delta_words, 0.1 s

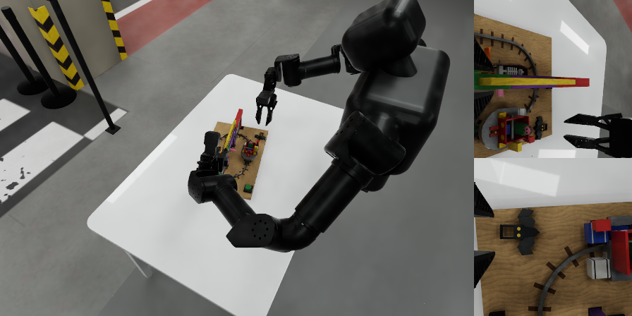R 131 1000 1034, -8 97 -23, -95 -1 32, 32. L -57 891 766, 21 51 84, 97 1 -25, 17. Camera 1082, 0 78 63, 100 0 0

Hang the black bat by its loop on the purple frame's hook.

R right 1 down 3 near 2 tipaway 0 close 1 L right 0 tipaway 0 open 1
